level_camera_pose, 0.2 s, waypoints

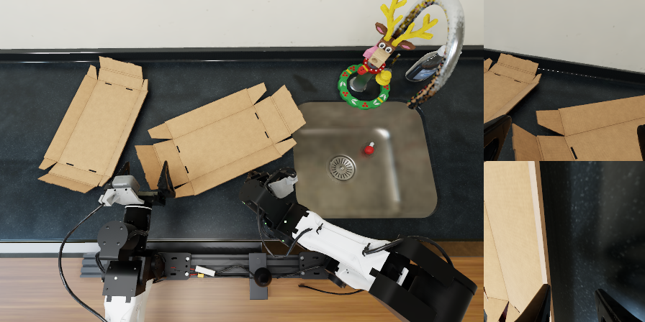R 24 740 153, -28 71 65, 28 71 -65, 32. L -240 612 152, 3 8 100, 100 -7 -3, 96. Camera 780, -1 96 26, 100 1 0
R506685288472571565528571435032 L440653288503508600600493497096

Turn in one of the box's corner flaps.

R503686290471571564530571436033
